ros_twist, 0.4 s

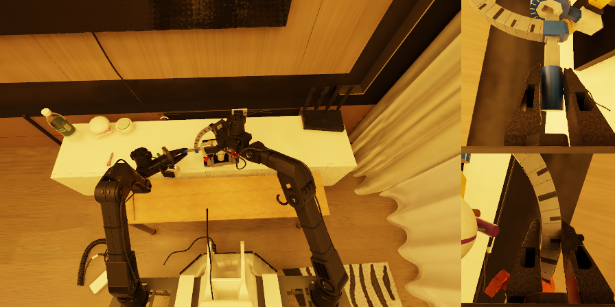R 532 52 223, 70 55 -45, 36 28 89, 16. L 478 180 124, 57 -80 -17, -39 -7 -92, 18. Camera 34 -14 982, 45 0 -89, -1 -100 0

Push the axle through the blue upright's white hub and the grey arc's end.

right_twist: {linear: {x: -0.002, y: 0.002, z: 0.003}, angular: {x: 0.00, y: 0.00, z: 0.00}}
right_gripper: {position: 0.000}
left_twist: {linear: {x: 0.002, y: -0.012, z: 0.001}, angular: {x: 0.00, y: 0.00, z: 0.00}}
left_gripper: {position: 0.000}
